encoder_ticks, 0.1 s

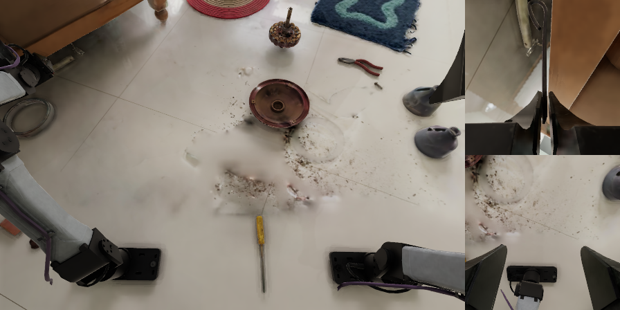R joints -11 86 110 -87 -6 -10, 276 -353 306, 47 1 -88, 1 -100 -1, 87. L joints 32 131 96 8 -3 -97, 563 632 113, 72 52 -46, 32 35 88, 8. Camera 42 23 580, 40 2 -91, 2 -100 -1
1918,3021,3296,1061,1979,1931,87,2413,3541,3137,2138,2012,944,8

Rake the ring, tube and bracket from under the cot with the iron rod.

1918,3021,3296,1061,1979,1931,87,2387,3416,3084,1937,2040,892,0
